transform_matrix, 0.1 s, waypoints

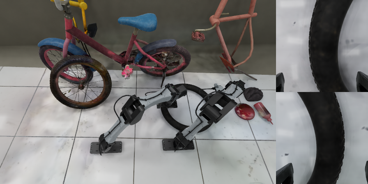R 256 -519 87, 20 2 -98, 2 -100 -1, 86. L 245 -168 85, 19 2 -98, 0 -100 -2, 85. Camera -196 34 980, 53 -2 -85, -4 -100 0
right matrix: 0.979 0.024 0.204 0.256 0.021 -1.000 0.019 -0.519 0.204 -0.014 -0.979 0.087; gripper: 0.086
left matrix: 0.981 0.001 0.192 0.245 -0.002 -1.000 0.016 -0.168 0.192 -0.016 -0.981 0.085; gripper: 0.085

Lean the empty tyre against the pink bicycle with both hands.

right matrix: 0.981 0.022 0.193 0.257 0.019 -1.000 0.018 -0.519 0.194 -0.014 -0.981 0.076; gripper: 0.087
left matrix: 0.979 0.010 0.203 0.249 0.008 -1.000 0.011 -0.169 0.203 -0.010 -0.979 0.077; gripper: 0.086
